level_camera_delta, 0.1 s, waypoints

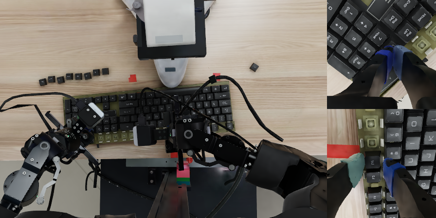R -13 811 2, -20 98 2, -7 -4 100, 21. L -218 814 4, 19 96 21, 71 1 -71, 0. Camera 853, -4 100 7, 100 4 0

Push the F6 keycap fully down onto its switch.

R500499499500501499499 L498502496498500501500
